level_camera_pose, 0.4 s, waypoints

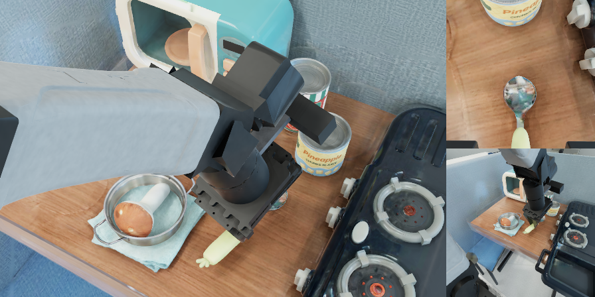R 15 551 296, 27 93 26, 71 -1 -70, 17. Camera 588, 0 80 60, 100 0 0
R504638324527593526571499430017

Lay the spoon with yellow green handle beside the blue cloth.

R500637320522590536586499448004
